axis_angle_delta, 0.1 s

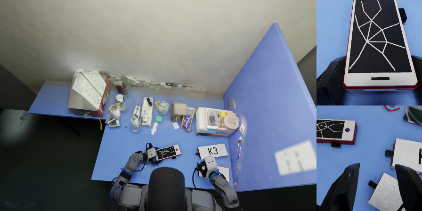R 179 -193 144, 66 29 -70, 38 -92 -2, 42. L 232 36 12, 29 -82 -48, -94 -34 0, 69. Camera 6 42 1026, 50 2 -87, 8 -100 2

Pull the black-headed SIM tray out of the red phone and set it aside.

right position: 0.2 1.6 -1.1; rotation: -0.04 0.99 0.11 1.6; gripper: 4.2
left position: 0.0 0.0 0.0; gripper: 5.8
